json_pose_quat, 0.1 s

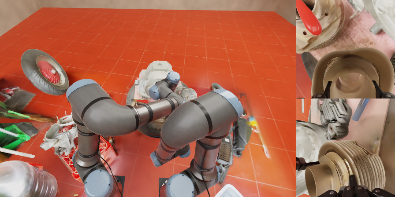R 469 -145 326, 76 15 -63, -62 -13 -78, 0. L 537 -117 347, 12 13 -98, 73 -69 0, 62. Camera -107 -43 1183, 64 3 -77, 4 -100 0
{"right": {"position": [0.469, -0.145, 0.326], "rotation": [0.332, -0.700, 0.570, -0.274], "gripper": 0.000}, "left": {"position": [0.537, -0.117, 0.347], "rotation": [0.038, -0.914, -0.395, -0.082], "gripper": 0.062}}

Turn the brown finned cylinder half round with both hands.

{"right": {"position": [0.472, -0.154, 0.324], "rotation": [0.354, -0.727, 0.528, -0.258]}, "left": {"position": [0.537, -0.118, 0.349], "rotation": [0.041, -0.876, -0.474, -0.077], "gripper": 0.022}}
